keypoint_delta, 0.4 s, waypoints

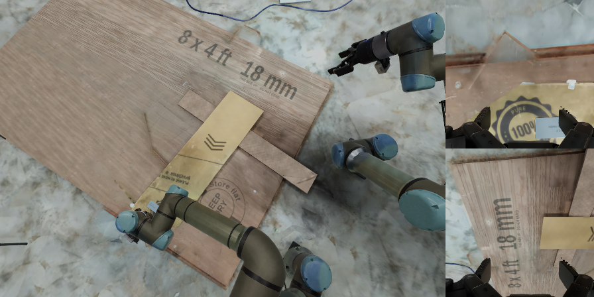R 431 783 567, -40 87 27, -58 -2 -81, 87. L -322 1156 -14, 0 100 0, -81 0 59, 87. Camera 1212, 0 96 28, 100 0 0

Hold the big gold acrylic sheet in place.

R388465615480490505544523476 L500501499500500500500500500
